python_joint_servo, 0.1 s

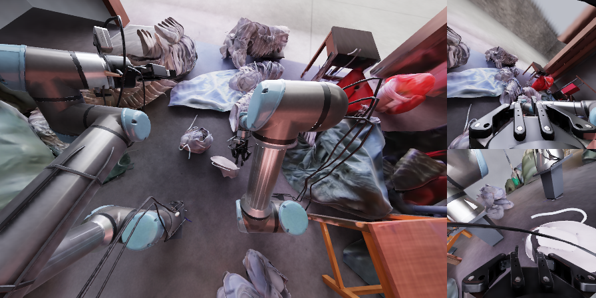R joints 85 -50 113 -96 -87 34, 293 -146 116, -82 14 -55, 42 79 -44, 36. L joints 79 -104 121 -159 -129 -194, 482 142 623, 48 -74 -47, -48 -67 57, 27. Camera 84 2 953, 35 -6 -93, -7 -100 3
right.servo_j([1.481, -0.881, 1.978, -1.679, -1.511, 0.599])
right.gripper.move(0.036)
left.servo_j([1.384, -1.812, 2.103, -2.776, -2.260, -3.384])
left.gripper.move(0.027)

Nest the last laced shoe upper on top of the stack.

right.servo_j([1.485, -0.873, 2.022, -1.733, -1.508, 0.601])
